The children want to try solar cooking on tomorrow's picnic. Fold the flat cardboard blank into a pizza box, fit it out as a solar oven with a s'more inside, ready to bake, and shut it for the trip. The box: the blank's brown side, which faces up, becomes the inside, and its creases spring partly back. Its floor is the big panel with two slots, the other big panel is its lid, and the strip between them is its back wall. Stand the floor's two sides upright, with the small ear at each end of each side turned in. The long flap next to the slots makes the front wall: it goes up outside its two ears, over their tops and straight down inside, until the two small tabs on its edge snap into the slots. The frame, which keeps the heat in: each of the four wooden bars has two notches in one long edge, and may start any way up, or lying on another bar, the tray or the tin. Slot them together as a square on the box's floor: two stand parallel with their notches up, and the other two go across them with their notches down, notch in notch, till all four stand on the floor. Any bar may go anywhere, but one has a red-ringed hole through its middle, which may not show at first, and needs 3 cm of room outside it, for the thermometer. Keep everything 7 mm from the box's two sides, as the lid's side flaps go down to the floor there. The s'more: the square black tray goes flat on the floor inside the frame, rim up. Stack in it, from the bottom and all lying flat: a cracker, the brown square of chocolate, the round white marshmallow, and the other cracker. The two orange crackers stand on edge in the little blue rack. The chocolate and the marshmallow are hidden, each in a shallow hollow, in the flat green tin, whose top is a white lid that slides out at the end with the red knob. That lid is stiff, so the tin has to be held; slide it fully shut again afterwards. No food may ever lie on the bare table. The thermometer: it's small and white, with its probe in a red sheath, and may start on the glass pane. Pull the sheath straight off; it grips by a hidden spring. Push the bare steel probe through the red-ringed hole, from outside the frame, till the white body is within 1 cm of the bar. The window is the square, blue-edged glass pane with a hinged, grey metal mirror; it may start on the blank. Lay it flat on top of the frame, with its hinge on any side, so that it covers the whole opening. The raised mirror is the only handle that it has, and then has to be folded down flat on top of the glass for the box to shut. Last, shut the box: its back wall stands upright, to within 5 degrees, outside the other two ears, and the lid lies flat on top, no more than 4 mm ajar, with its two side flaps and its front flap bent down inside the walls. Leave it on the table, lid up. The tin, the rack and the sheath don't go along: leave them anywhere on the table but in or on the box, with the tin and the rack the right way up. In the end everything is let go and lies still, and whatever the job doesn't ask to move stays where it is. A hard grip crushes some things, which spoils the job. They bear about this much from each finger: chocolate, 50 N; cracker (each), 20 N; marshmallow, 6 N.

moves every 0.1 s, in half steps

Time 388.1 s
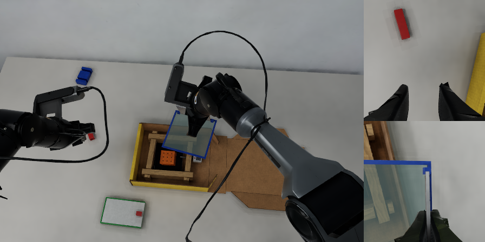C563 R503673346480592535528471592003 L435667327513593534597481515025

R441476464512480507498
R452476469512484507498
R460474473511486507498
R462474474511486507498
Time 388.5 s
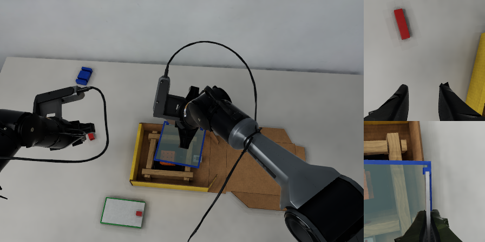C563 R496675340476591533519471594003 L435667327513593534597481515025

R464474476511486507498
R469474482511488507498
R473472486511490507498
R473472488511492509498
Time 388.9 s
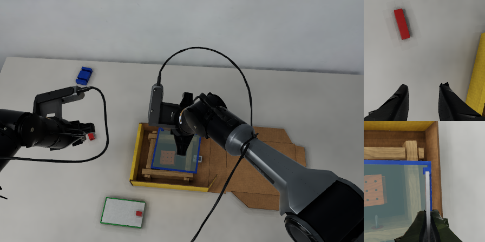C563 R493676336474591532513471595003 L435667327513593534597481515025

R473472490511492509498
R473472490511492509498
R475472490511494507498
R480470493511496507498
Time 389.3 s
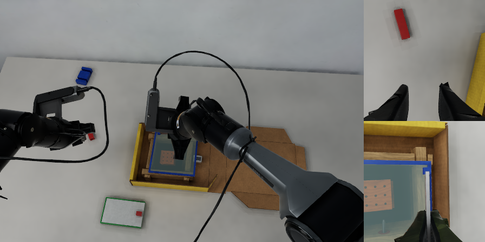C563 R491676333473591531510470595003 L435667327513593534597481515025

R482468497509496507498
R486468503509498507498
R488468505511498507498
R488468505511498507498
R488468505509498507498
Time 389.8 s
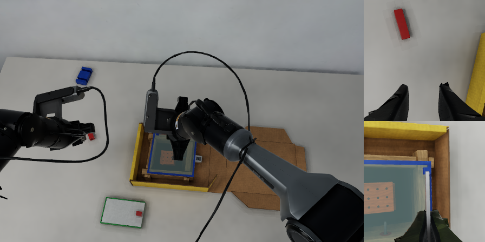C563 R490675333472590532509469595003 L435667327513593534597481515025

R488474503509500507498
R492484503506500504498
R494490502
hold
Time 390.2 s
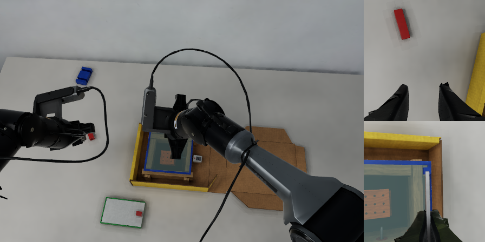C563 R489672333469589534509467594003 L435667327513593534597481515025

hold
hold
R502510502
R500516502
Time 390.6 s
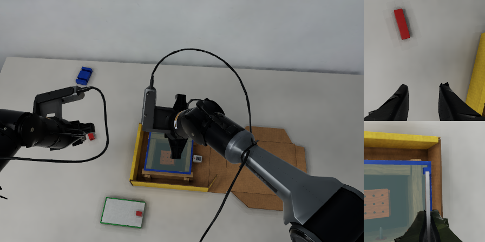C563 R489672333469588535510466594003 L435667327513593534597481515025

R500522502500500502498
R500526504
R500528504
R500528504
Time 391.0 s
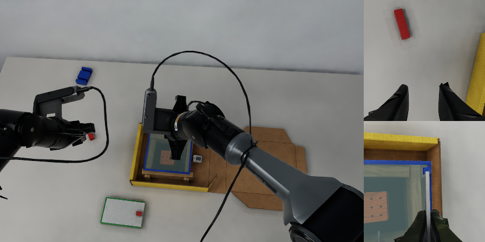C563 R488674334468588536510465593003 L435667327513593534597481515025

R500532502
R502528500
R502524500
R502520500
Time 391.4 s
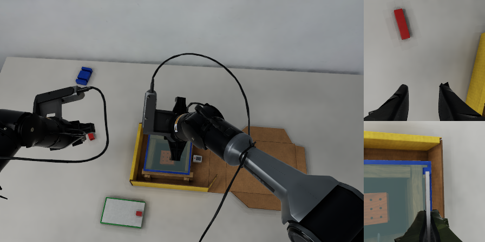C563 R488676334468587536510465593003 L435667327513593534597481515025

R502518500
R502518500
R502518500
R502514500
R504508500
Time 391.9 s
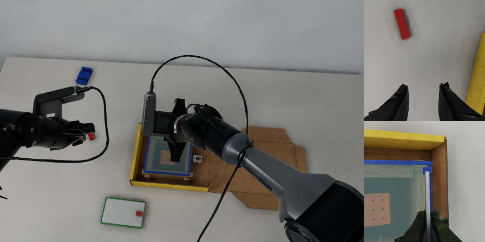C563 R488677333468588535509466594003 L435667327513593534597481515025

R502504502
hold
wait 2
R500504500
R500510500
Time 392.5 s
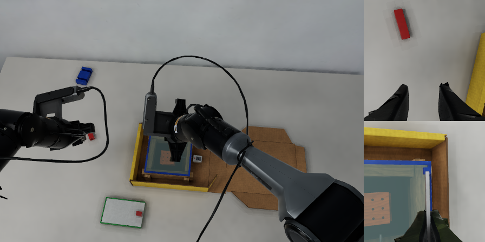C563 R488678334468588535510466594003 L435667327513593534597481515025

R500510500
R500514500
R500516500
R500514500
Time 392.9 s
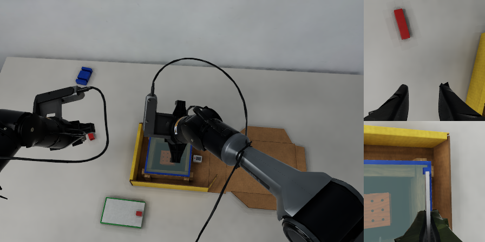C563 R488680334468588535510466594003 L435667327513593534597481515025

R500516498
R500516498
R500514500
R500510500
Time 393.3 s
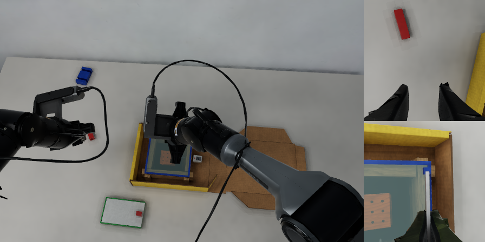C563 R488681334468588535510466593003 L435667327513593534597481515025

R500510498
R502510498
R502510498
R500500500
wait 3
R502502494500500500517
R505504488500500500517
